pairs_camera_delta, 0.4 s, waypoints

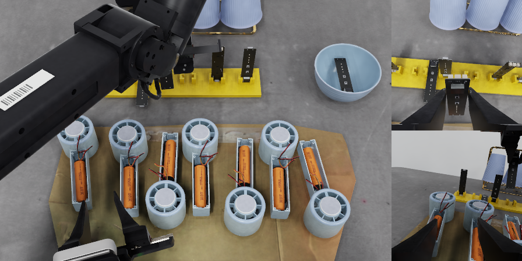R -131 103 655, -24 -80 55, 96 -26 5, 40. L -51 -116 733, 0 -16 99, 100 -9 -1, 19. Camera 700, 0 -55 -83

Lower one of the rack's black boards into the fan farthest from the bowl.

R: position x=+0 y=+0 z=+0 grip=-1 | L: position x=-77 y=+98 z=-66 rotation rx=-22.3 ry=+0.5 rz=-5.7 grip=-12
